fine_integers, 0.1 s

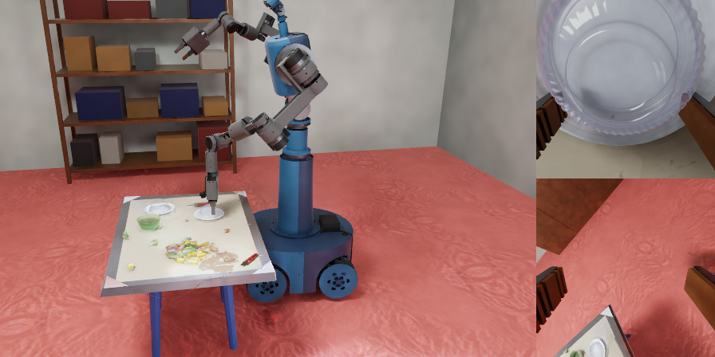R 546 -412 611, 78 -2 -63, -43 -74 -51, 68. L 397 251 33, -1 0 -100, -4 -100 0, 65. Base. Camera 355 2170 865, -9 -93 -34, -99 10 0
54628,-41204,61094,-24195,9384,-11691,6800,39686,25148,3267,-31393,616,87,6514,0,0,0

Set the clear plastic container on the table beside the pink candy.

54617,-41220,61094,-24196,9410,-11680,6800,39385,26171,5352,-31419,552,59,5784,2,-5,-9
